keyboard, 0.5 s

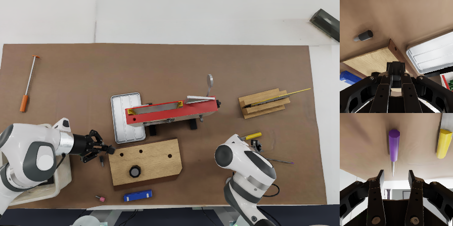R 428 815 -88, 71 69 -9, 12 0 99, 47. L -264 792 -46, 49 86 -15, 31 -2 95, 15. Camera 885, 2 99 13, 100 -3 0

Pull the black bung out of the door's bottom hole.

L> a30 f26 s88 e22 j6 x15
